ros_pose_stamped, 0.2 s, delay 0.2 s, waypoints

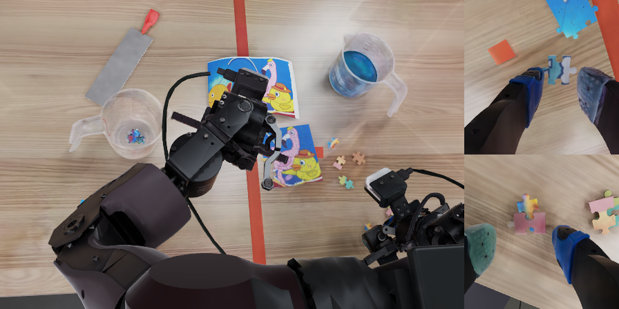R 146 -186 15, 18 11 -98, 49 -87 -1, 36. L 274 61 71, 19 -9 -98, -39 -92 1, 22. Camera 2 199 853, 31 -18 -93, -6 -98 17
right_pose: {position: {x: 0.1462, y: -0.1862, z: 0.0151}, orientation: {x: -0.962, y: -0.251, z: -0.100, w: 0.030}}
right_gripper: {position: 0.0358}
left_pose: {position: {x: 0.2742, y: 0.0607, z: 0.0706}, orientation: {x: 0.975, y: -0.197, z: 0.101, w: 0.025}}
left_gripper: {position: 0.0218}

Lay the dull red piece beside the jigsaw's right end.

right_pose: {position: {x: 0.1456, y: -0.1861, z: 0.0149}, orientation: {x: -0.961, y: -0.256, z: -0.103, w: 0.027}}
right_gripper: {position: 0.0368}
left_pose: {position: {x: 0.2901, y: 0.1140, z: 0.1125}, orientation: {x: 0.974, y: -0.199, z: 0.102, w: 0.023}}
left_gripper: {position: 0.0188}
